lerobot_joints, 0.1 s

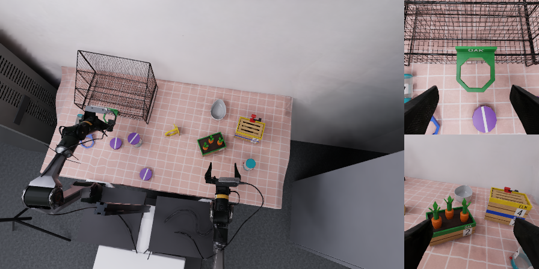R joints 2 0 4 -4 13 -3, 185 -282 166, 96 6 -26, 9 -99 12, 100. L joints 3 74 -43 -13 31 14, 317 294 159, 54 -3 -84, -5 -100 0, 91. Camera -6 -209 1212, 29 4 -96, 14 -99 1
{"right_j1.pos": 1.9, "right_j2.pos": 0.5, "right_j3.pos": 4.2, "right_j4.pos": -3.8, "right_j5.pos": 13.1, "right_j6.pos": -3.5, "right_grip.pos": 100, "left_j1.pos": 3.2, "left_j2.pos": 73.9, "left_j3.pos": -43.3, "left_j4.pos": -13.0, "left_j5.pos": 30.9, "left_j6.pos": 14.1, "left_grip.pos": 91}

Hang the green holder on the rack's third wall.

{"right_j1.pos": 1.9, "right_j2.pos": 0.5, "right_j3.pos": 4.2, "right_j4.pos": -3.8, "right_j5.pos": 13.1, "right_j6.pos": -3.5, "right_grip.pos": 100, "left_j1.pos": 3.1, "left_j2.pos": 74.6, "left_j3.pos": -44.3, "left_j4.pos": -12.9, "left_j5.pos": 30.7, "left_j6.pos": 14.0, "left_grip.pos": 90}
